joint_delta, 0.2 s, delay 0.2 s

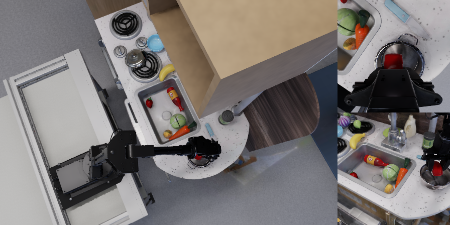R joints -19 24 6 4 66 -58, 333 -105 132, -8 7 -99, 62 -78 -11, 30. Camera 202 -130 1060, 9 21 -97, 91 -41 0

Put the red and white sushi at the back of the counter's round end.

R513556396491545414470
